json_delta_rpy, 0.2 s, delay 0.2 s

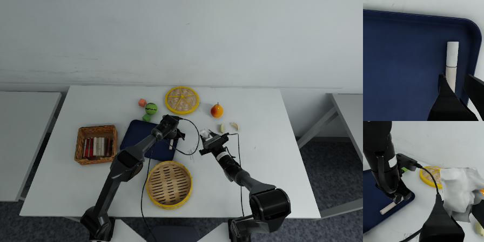R 377 -156 182, 87 43 -23, 47 -87 16, 42. L 434 12 39, 18 -1 -98, -14 -99 -1, 30. Camera -103 -31 1045, 54 -1 -84, 1 -100 2

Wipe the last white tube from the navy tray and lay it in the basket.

{"right": {"grip": 0.38}, "left": {"position": {"x": 1.6, "y": -0.2, "z": -3.3}}}
